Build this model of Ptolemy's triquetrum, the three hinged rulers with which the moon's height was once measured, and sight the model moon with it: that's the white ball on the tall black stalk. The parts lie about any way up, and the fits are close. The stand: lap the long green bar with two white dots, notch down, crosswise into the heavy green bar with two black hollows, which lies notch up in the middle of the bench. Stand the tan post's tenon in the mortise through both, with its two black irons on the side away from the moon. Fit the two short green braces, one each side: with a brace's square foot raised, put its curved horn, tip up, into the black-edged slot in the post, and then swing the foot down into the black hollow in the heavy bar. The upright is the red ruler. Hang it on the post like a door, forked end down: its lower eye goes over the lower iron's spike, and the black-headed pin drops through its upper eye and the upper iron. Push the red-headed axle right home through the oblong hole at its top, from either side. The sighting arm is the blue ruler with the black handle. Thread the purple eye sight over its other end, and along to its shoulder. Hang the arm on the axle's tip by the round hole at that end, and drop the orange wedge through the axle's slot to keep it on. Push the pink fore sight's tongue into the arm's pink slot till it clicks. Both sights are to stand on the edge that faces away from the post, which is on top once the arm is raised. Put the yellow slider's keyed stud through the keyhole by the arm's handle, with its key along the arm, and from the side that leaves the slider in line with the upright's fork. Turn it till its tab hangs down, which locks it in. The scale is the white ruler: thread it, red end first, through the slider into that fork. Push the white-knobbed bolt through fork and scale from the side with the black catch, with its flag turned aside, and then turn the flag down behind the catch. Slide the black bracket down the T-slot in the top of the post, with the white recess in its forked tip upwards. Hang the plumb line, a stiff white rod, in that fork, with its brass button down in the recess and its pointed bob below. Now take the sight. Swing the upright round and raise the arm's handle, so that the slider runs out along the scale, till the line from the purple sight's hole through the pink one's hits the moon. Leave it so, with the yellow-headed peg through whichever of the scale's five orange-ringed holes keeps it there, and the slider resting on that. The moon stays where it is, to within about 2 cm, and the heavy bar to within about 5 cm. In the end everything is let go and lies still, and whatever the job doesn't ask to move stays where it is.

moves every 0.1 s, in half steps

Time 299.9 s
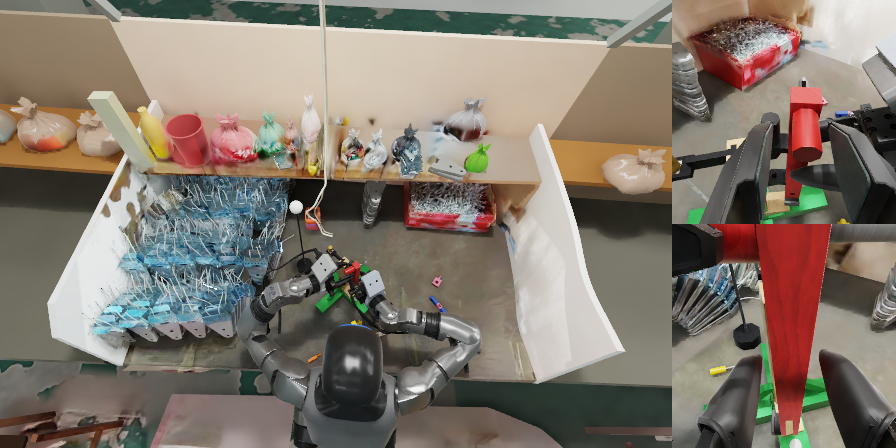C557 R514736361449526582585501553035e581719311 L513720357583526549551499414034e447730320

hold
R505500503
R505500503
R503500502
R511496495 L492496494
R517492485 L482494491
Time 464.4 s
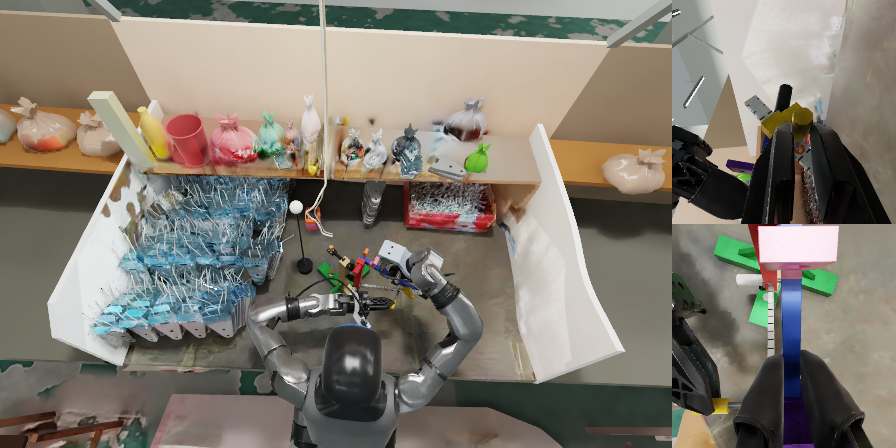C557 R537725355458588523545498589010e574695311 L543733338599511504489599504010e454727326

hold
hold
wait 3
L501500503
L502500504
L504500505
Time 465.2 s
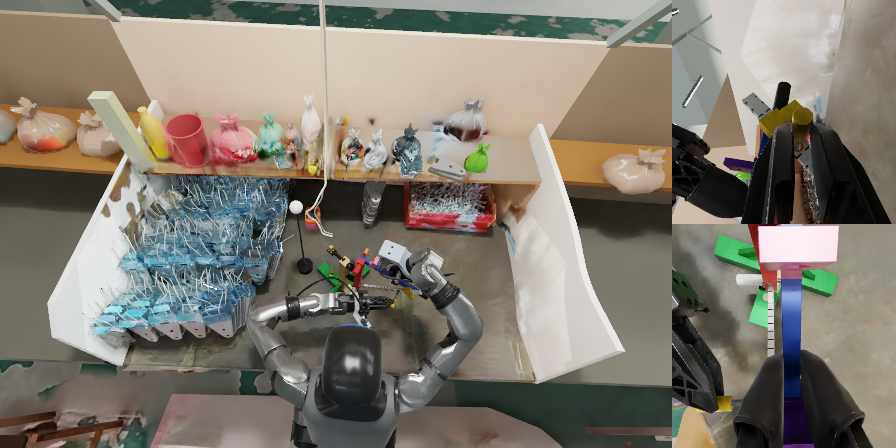C557 R537725355458588523545498589010e574695311 L543733338599512505488599504010e454727326

L504500505
L503500507
L503500507
L504500505
L504498505
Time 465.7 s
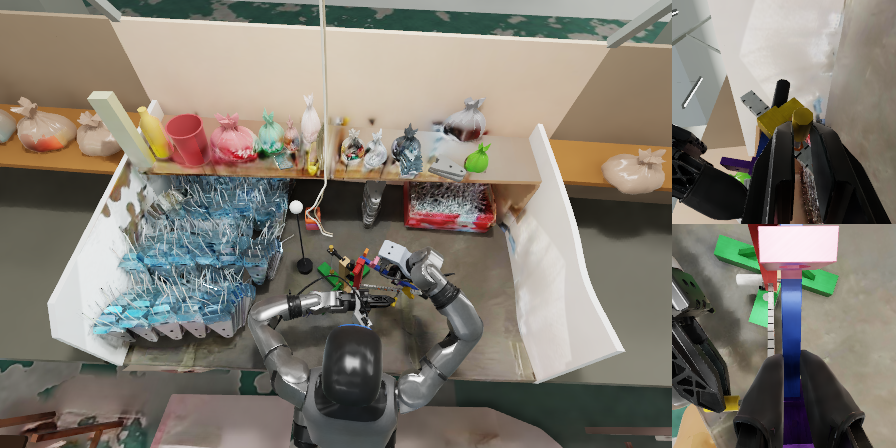C557 R537725355458588523545498589010e574695311 L544733340599512504488599504010e455727327

L506498509
L508498513
L507500512
L506500513
L506498513
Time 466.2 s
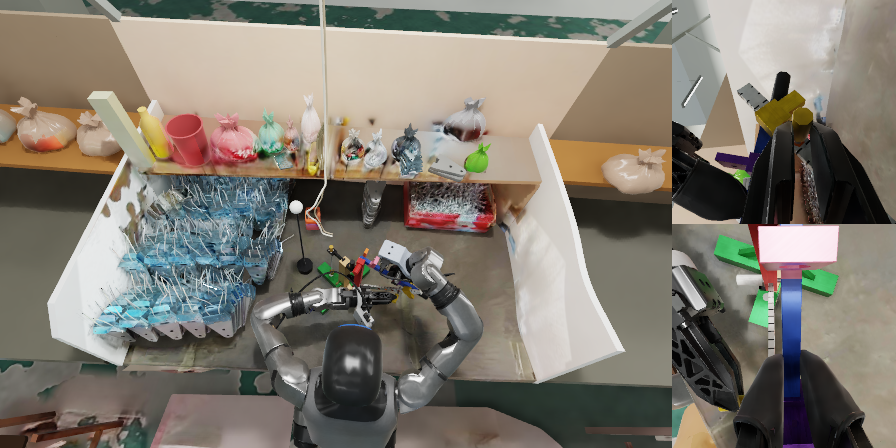C557 R537725355458588523545498589010e574695311 L545733342599512505488599504010e457727328

L507498512
L507498512
L507498514
L506500513
L504498508
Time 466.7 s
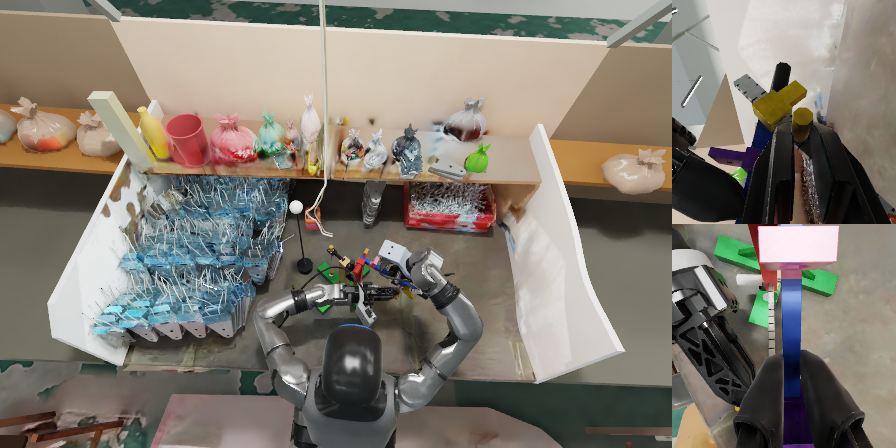C557 R538725355458588523545498589010e574695311 L546733345599512504488599504010e459727329

L502498504
hold
hold
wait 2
L502498501500500500516
L501498503500500500516
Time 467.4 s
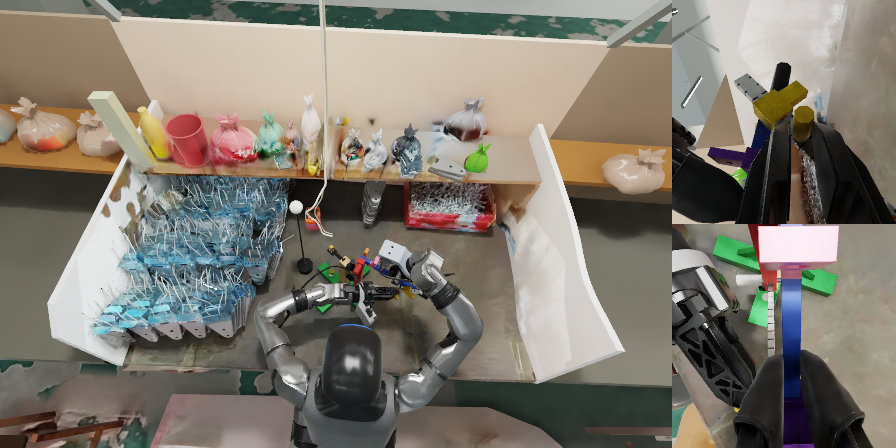C557 R538725355458588523545498589010e574695311 L547733345599512504488599504013e459727329

L499500502500500500512
L500500500
hold
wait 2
L491500492
L481500485
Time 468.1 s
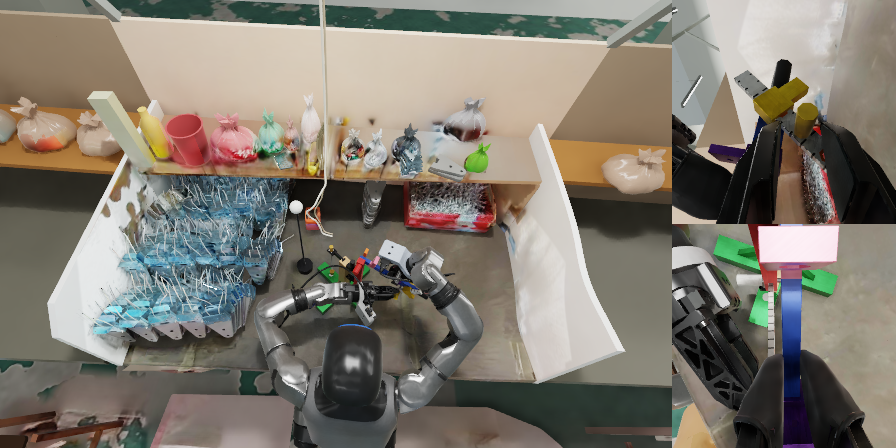C557 R538725355458588523545498589010e574695311 L546733345599512504488599504025e458726328

L466500475
L458498470
R498502499501500503491 L451496470
R498504499502502504491 L447492472
R498506499504502508491 L446492474
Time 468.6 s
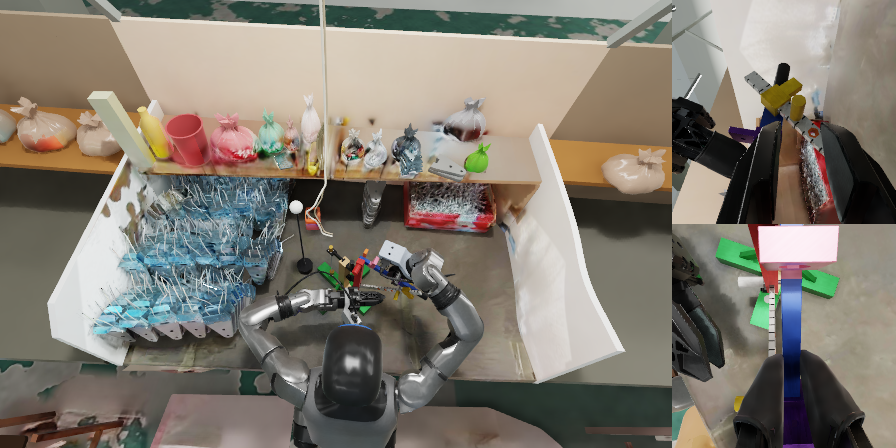C557 R537725355456587524545499589010e574696310 L535732341599513506487599505025e449725323

R498508499504504508491 L448494473
R497508498506504509491e515506488 L462496477
R495506497506504509491e513504487 L475498483
R496508495503502507491 L488500490
R495506497503500507491 L494502494
